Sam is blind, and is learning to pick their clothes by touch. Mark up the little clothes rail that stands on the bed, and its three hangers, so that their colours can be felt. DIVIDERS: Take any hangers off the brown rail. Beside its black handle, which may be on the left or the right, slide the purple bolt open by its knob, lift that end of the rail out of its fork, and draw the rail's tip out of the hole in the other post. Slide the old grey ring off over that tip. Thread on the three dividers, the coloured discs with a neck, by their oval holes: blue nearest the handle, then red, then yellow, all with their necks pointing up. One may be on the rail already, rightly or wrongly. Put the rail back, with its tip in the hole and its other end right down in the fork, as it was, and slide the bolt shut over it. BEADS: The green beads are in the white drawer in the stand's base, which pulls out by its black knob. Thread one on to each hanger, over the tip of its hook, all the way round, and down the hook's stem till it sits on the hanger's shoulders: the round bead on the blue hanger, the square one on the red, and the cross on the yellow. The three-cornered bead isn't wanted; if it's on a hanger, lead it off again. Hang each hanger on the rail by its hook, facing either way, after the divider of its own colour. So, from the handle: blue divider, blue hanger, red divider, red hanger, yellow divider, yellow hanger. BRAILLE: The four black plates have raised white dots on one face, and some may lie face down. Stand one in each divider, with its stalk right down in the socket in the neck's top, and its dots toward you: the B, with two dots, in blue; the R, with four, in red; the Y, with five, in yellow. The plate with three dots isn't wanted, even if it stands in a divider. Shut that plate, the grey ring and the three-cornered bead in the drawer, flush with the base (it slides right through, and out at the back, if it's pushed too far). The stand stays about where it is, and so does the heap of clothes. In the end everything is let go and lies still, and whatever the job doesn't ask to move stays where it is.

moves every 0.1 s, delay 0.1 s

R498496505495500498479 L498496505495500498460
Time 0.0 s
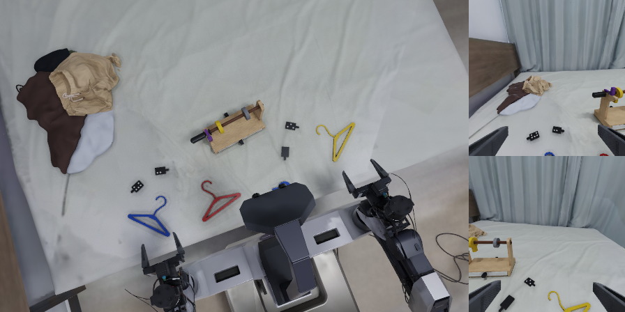C581 R595754280465533588593497538095 L438751223465533588593504536094

R497491510491500497479 L496494510490499496460
R493490519485500494489 L493492521485501495460
R490494525481498491500 L491494528481501494472
R487502529479495486500 L494498540481506493484
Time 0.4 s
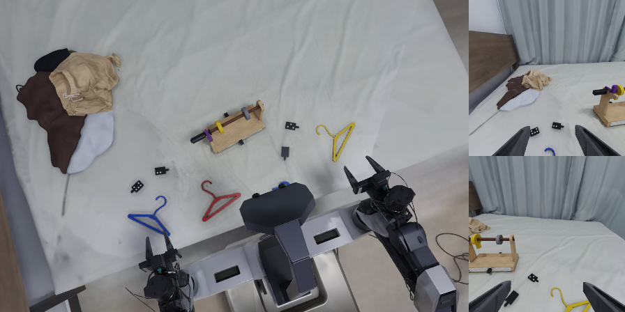C581 R592750284465545582591497541074 L436747229468545583594504534042

R482511528478489484500 L492501547483506494495
R476519517480479483500 L501508557486513495500
R471524506482470482500 L510511564489520496500
R477524498485470484500 L516517564492521496500
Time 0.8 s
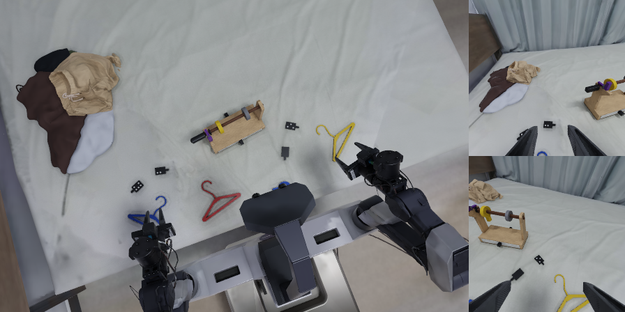C581 R584753292462571560578490562074 L436745248483560578598504519032

R476521493488466487500 L518520563495521497500
R479518488490465490500 L526525559496522497500
R480516485490465493500 L529528557497522497500
R481514483491465495500 L535531552499522498500
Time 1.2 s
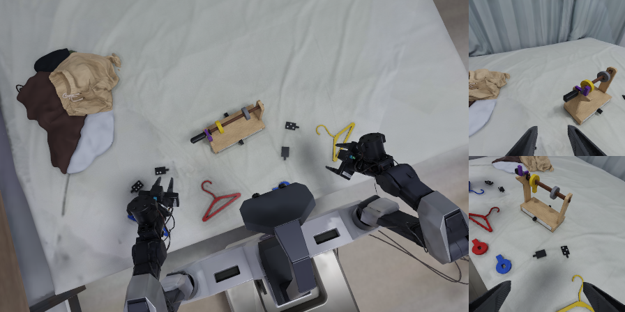C581 R575760288453584527536490593074 L445749273509562578599501488032

R481513482492464497500 L537534549500521498500
R484510484493470500500 L542538543501521497500
R487507487494477501500 L544540541501520498500
R494504494497488500500 L539539530500516499500
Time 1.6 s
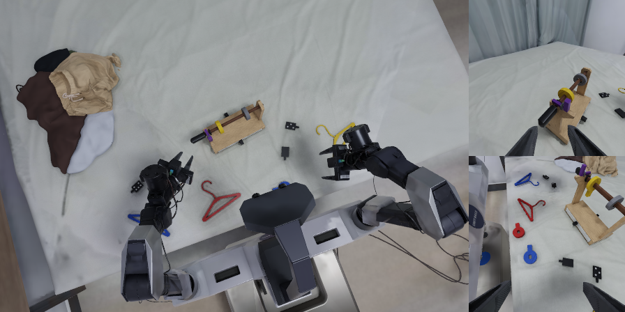C581 R568764280449586497489498599074 L460759292533558574591501459032

R498502499499497500500 L532534523500512498500
L518521511499506499500
L506510504
L500502500
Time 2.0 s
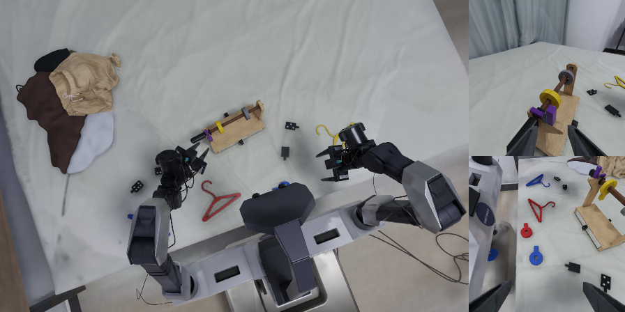C581 R567765279449586491483500598074 L470769299544557569584499446032

hold
hold
L502505505
L505509511
L510515517
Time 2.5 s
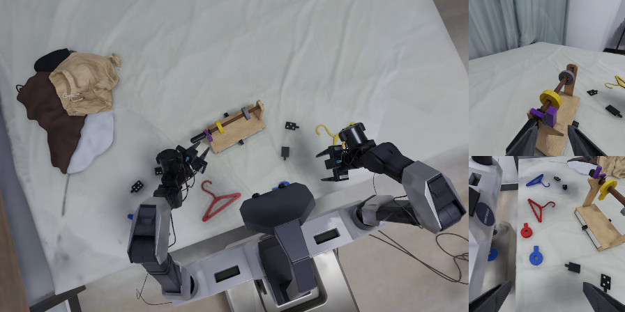C581 R567765279449586491483500598074 L471769301544557570585500447032

L513519520
L513519517
L511517513
L508510503499499500486
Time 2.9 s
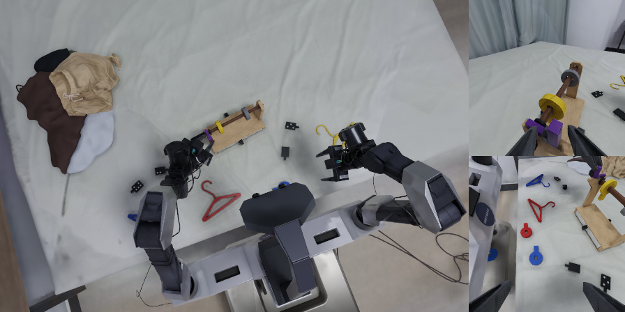C581 R567765279449586491483500598074 L475775308544557570584500446032

L506504495500499500486
L508500488500500499493
L508500485
L509500485
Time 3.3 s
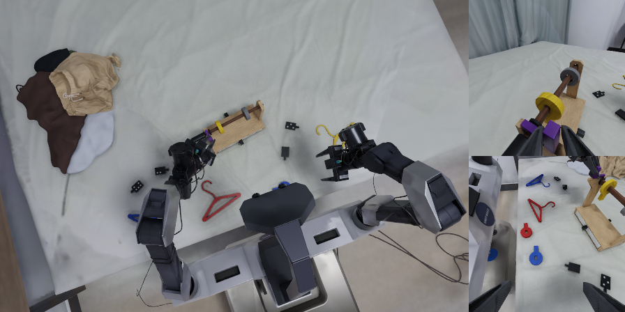C581 R567765279449586491483500598074 L477776307542557571585501448018

L508500488
L505499493
L503500496
L502500498
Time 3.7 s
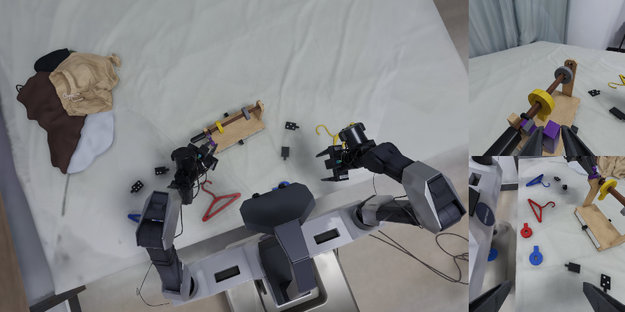C581 R567765279449586491483500598074 L479776303543557571585501448018

L502500498
L502500498
L502500498
L502500498
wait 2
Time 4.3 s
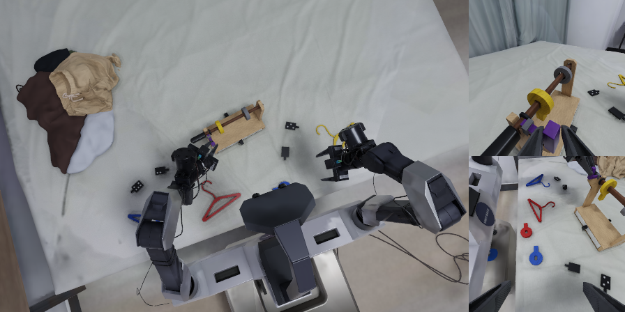C581 R567765279449586491483500598074 L479776303543557570585500448018

hold
hold
L498497496500501500511
L494493492500501500511
L487487488500500501516
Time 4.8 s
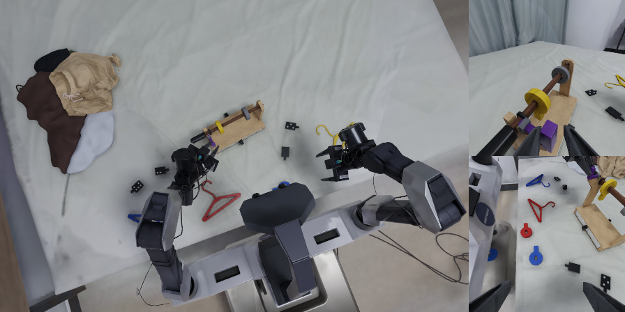C581 R567765279449586491483500598074 L480776301545557569584499446026

L483482486501500501511
L480482499500507503505
L479484512499515504500
L473490523500518502500
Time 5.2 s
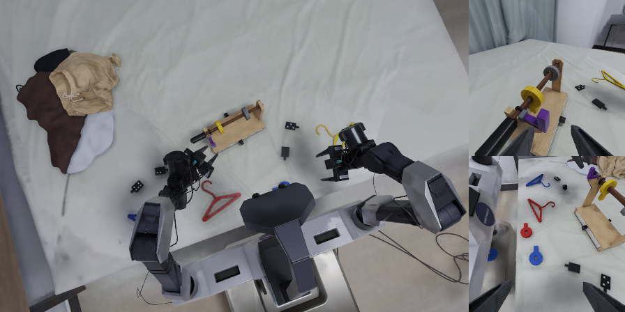C581 R567765279449586491483500598074 L477771297552559562577499436039

L469500522500519500500
L461518520502518496500
L456529519504517492500
L459539513502509493500
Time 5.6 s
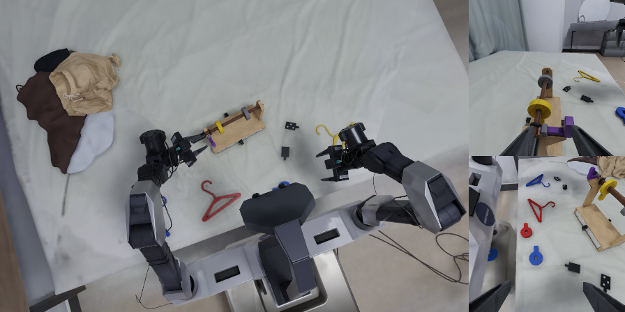C581 R567765279449586491483500598074 L468768304573552545552502414039

L467544508499502495500
L482529502
L490514502
L494502501
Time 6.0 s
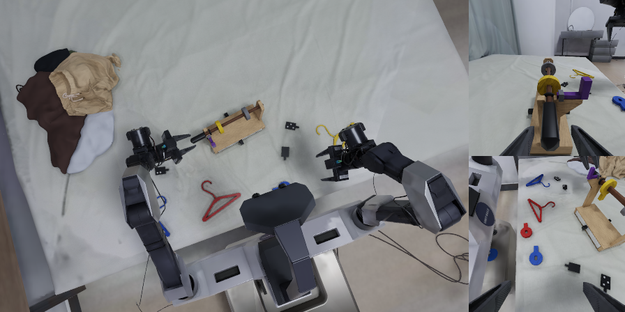C581 R567765279449586491483500598074 L459780306579546541546499411039

L495500501
L496500501
L496500501
L497500501
L497500501
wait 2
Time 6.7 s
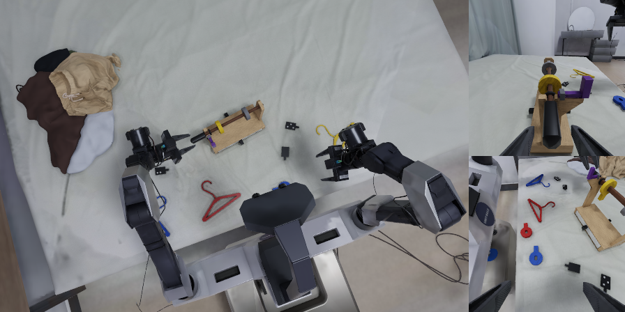C581 R567765279449586491483500598074 L459780306578546541547499412039

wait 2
L506504503
L512507505
L520511508
L525516508
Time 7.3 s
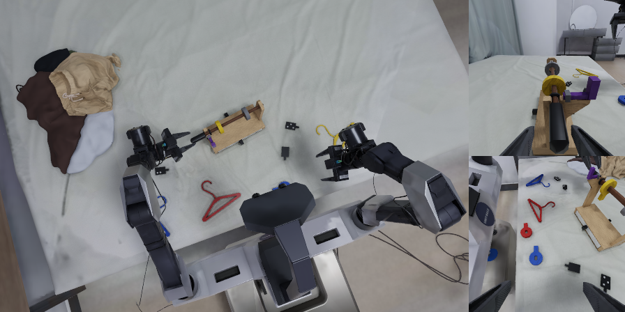C581 R567765279449586491483500598074 L460781309577547543548502412039

L522514507
L517511505
L511507504
L508505502
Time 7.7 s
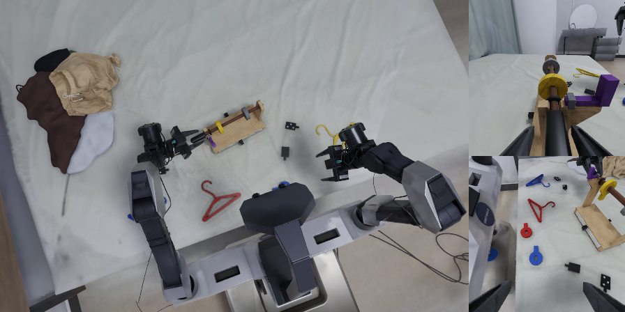C581 R567765279449586491483500598074 L466785312578547542547500412039

L505503501500501500461
L504502500500501500460
L503502500500500500476
L502502500500500500481
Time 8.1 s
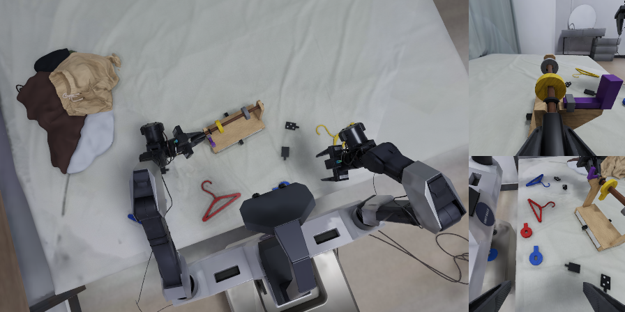C581 R567765279449586491483500598074 L468785312578547541547500412020

L501502500500500500481
L501502500500500500481
hold
hold
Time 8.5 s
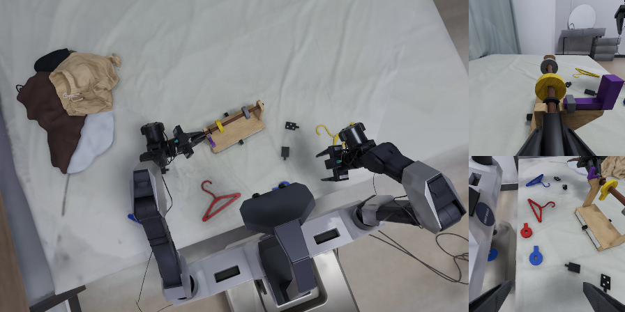C581 R567765279449586491483500598074 L468785312578546542547501412020

hold
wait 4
L500501500500500500514
L500500500500500500512
L500500500500500500509
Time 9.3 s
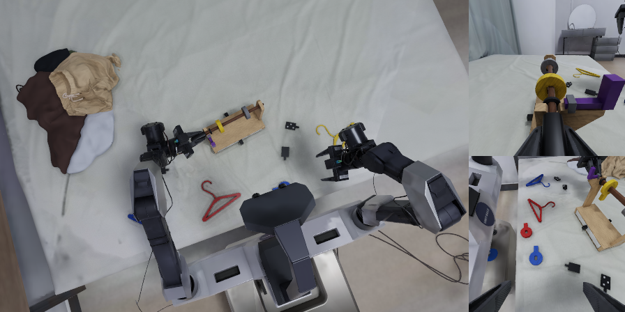C581 R567765279449586491483500598074 L468786312578547542547501412026

L500498499
L500497499
L500498500
L495495497
L490492493
L484487492500500500509
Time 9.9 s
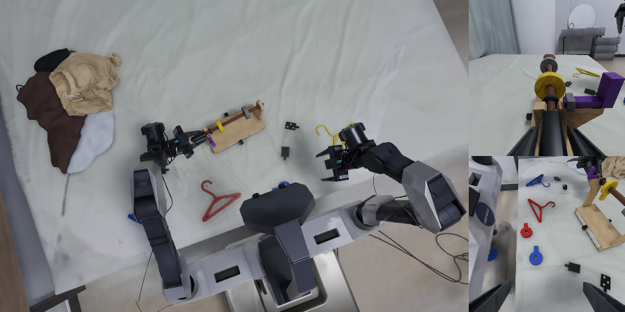C581 R567765279449586491483500598074 L468786312578547541546501411030

L479484492500499500509
L477486492501499500505
L477487492
L485493495
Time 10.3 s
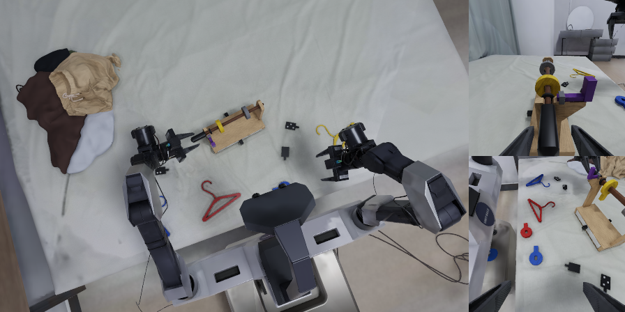C581 R567765279449586491483500598074 L461781307579546541546500411039

L493496499
L498498501
hold
hold
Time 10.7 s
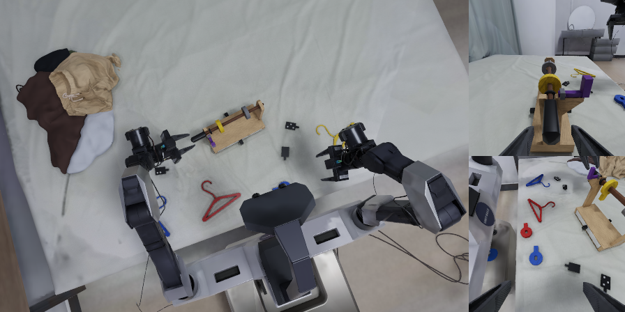C581 R567765279449586491483500598074 L458780307578547542547501412039

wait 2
L505504503
L511508506499500500500
L519512509
L523516511
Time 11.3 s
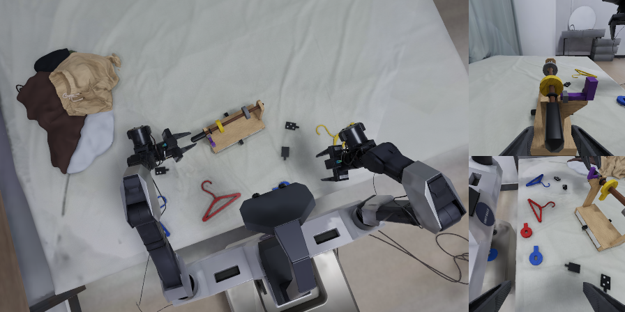C581 R567765279449586491483500598074 L460781309578546542547501412039

L520514508
L515511505
L509507504
L507506503
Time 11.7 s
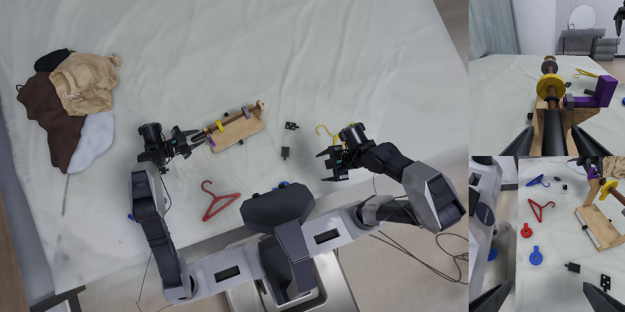C581 R567765279449586491483500598074 L467785312578546541547500412039

L504504502500500500460
L502503501500501500460
L501502500500500500476
L501502500500500500481
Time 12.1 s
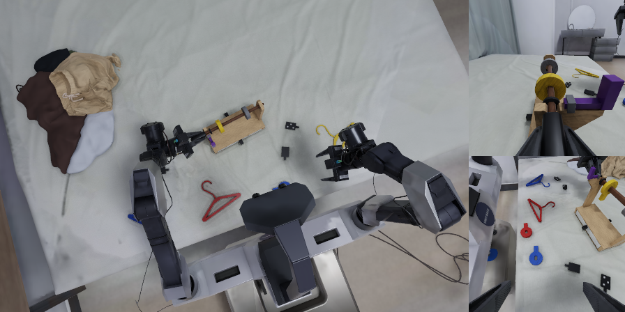C581 R567765279449586491483500598074 L468785312579546541546500411020

L501502501500500500481
L500501501500500500481
hold
L501502500
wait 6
L501496500498500503490
L501490499497500505490
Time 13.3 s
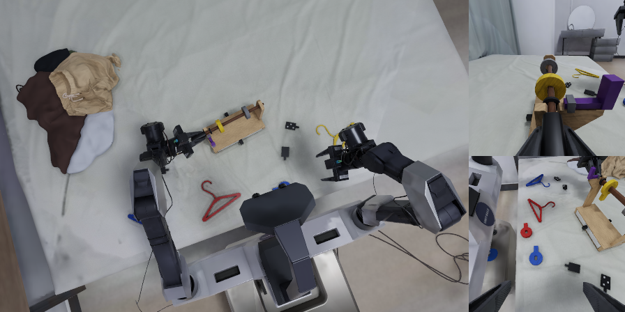C581 R567765279449586491483500598074 L468785312579547541546500411020

L501482500497500508490
L501475500496500509490
L502476501497500509490
L501479501498501507490
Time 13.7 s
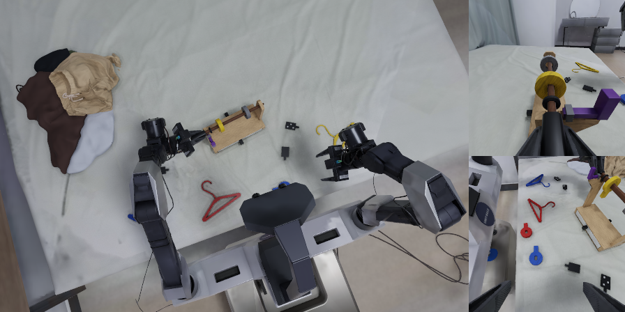C581 R567765279449586491483500598074 L468781312573557538547499412020

L500487500499501503490
L500493499
L496495497
L493495494
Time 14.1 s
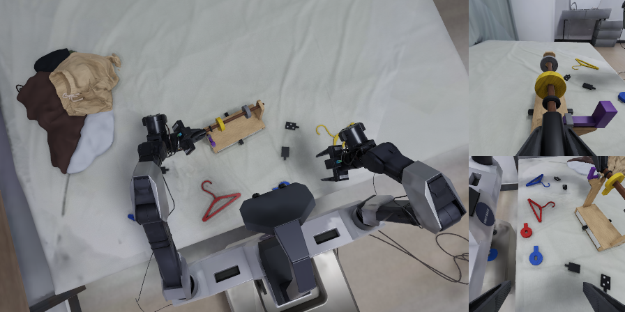C581 R567765279449586491483500598074 L469778313570561536546500411020

L488494493
L485493491
L486493492
L488492493
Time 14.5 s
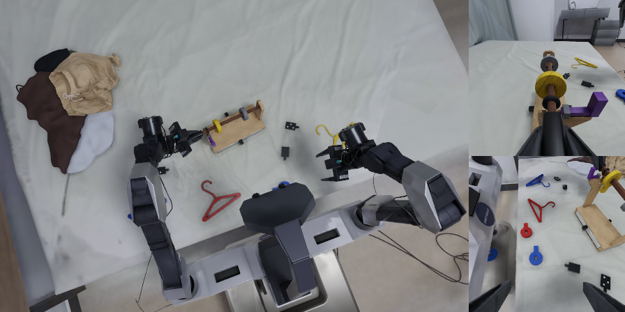C581 R567765279449586491483500598074 L465777310570561536545500411020

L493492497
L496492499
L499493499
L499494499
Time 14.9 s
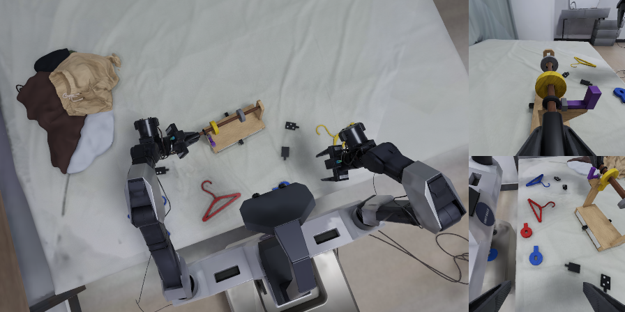C581 R567765279449586491483500598074 L463777309570562536546500411020

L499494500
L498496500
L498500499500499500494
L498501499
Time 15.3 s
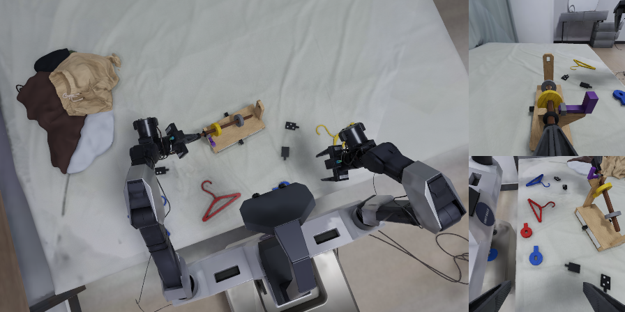C581 R567765279449586491483500598074 L463775309571560537545501411000

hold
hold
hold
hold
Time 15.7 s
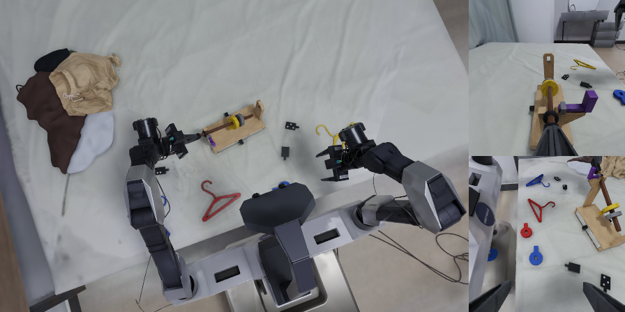C581 R567765279449586491483500598074 L463775309571560537546501411000

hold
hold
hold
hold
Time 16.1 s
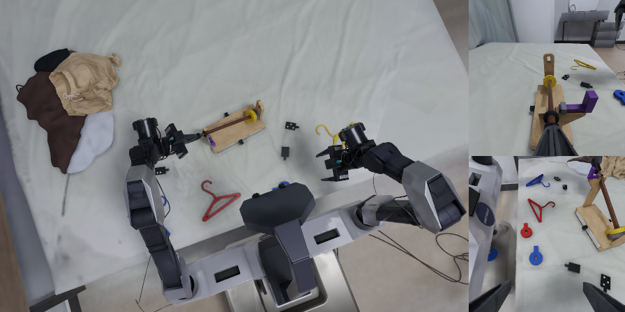C581 R567765279449586491483500598074 L463775309571560537546501411000

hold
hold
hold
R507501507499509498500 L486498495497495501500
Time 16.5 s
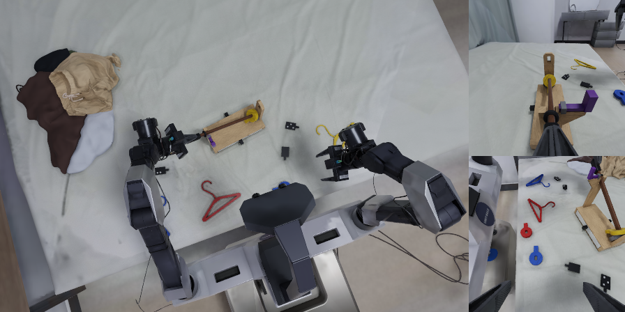C581 R567765279449586491483500598074 L463775309571560537546501411000

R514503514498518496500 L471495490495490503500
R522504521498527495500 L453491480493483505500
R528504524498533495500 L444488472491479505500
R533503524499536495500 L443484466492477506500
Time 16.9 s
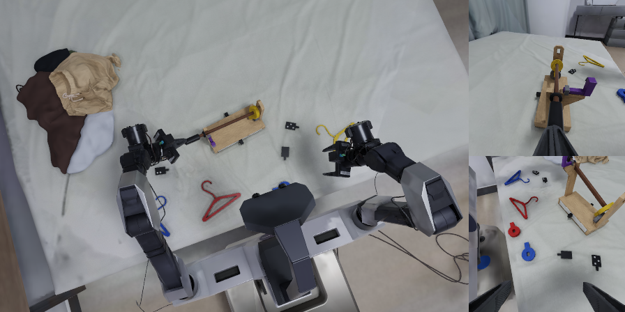C581 R572766285452588502510503599074 L451774304562566542560494420000

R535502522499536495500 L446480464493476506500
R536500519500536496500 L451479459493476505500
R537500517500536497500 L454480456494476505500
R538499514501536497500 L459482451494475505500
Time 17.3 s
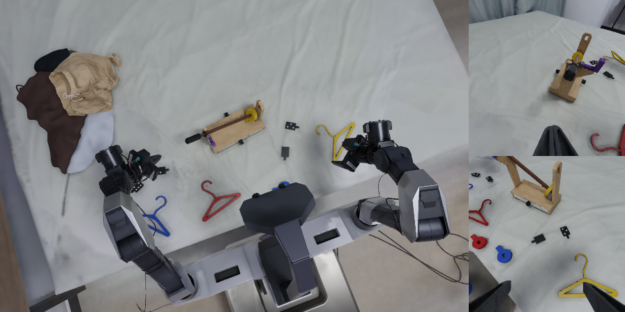C581 R586767294463591521557504582074 L430770288542576549583489446000

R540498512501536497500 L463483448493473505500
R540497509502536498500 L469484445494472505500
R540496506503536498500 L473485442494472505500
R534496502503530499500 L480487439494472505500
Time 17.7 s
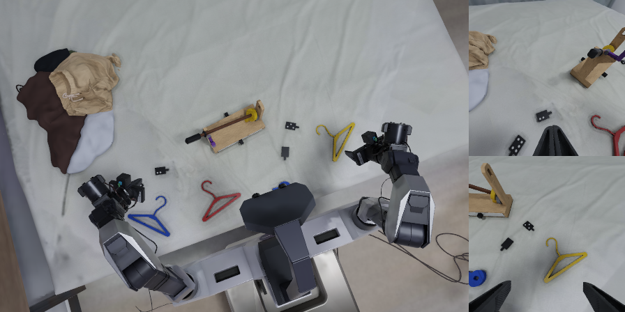C581 R601766298480591536590502544074 L416767267519584551598489482000

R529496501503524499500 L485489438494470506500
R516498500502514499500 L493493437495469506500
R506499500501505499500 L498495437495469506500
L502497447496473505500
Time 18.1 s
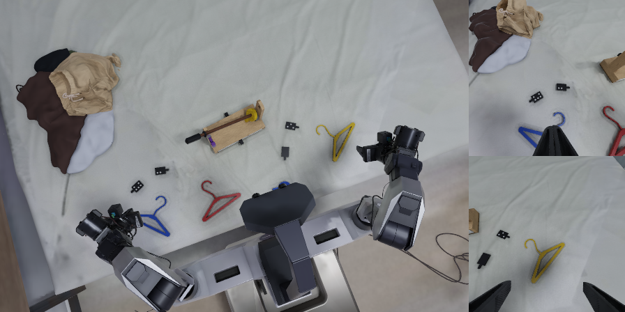C581 R610765299492590543598500518074 L411765242493590544596494526000

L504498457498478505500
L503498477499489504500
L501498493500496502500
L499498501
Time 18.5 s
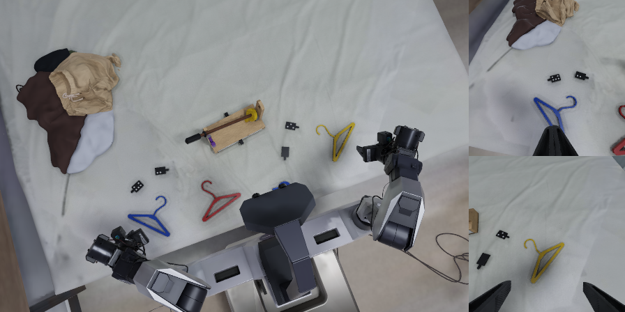C581 R610765299493590543598500517074 L412766227480591536587499550000

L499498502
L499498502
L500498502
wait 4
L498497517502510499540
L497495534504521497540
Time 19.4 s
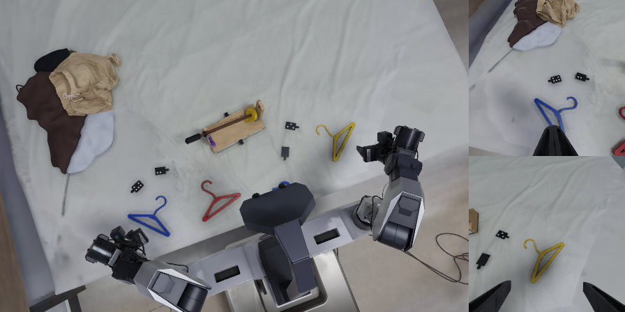C581 R610765299493590543598500517074 L412765229480590538588500548005

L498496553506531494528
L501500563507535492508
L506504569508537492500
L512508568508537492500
